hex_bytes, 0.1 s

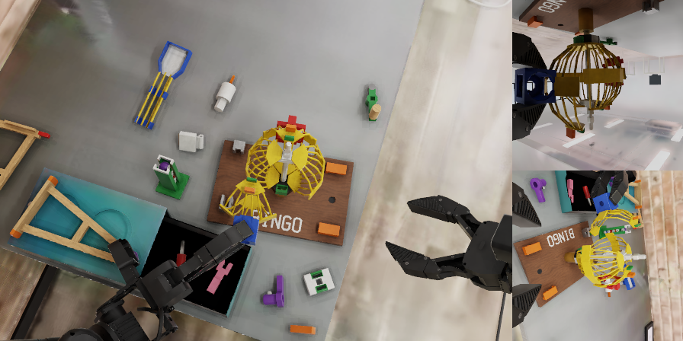R 229 832 199, -70 57 43, 53 1 85, 72. L -20 862 196, 82 -4 57, 0 -100 -6, 40. Camera 1013, 0 94 33, 100 0 0

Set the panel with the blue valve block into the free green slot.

80080080080080080055B7D680E8E980D8257E8FFF
